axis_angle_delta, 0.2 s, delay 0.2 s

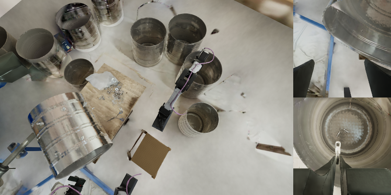R -61 -855 26, 1 -62 -78, -100 -1 0, 7. L 275 352 305, 83 -2 -56, -2 -100 0, 87. Camera -9 -16 1324, 14 -27 -95, -88 -48 0

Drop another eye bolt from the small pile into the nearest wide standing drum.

right position: -1.1 -0.7 1.2; rotation: -0.68 0.10 -0.73 2.5; gripper: 1.8
left rotation: 0.54 -0.76 -0.35 0.1
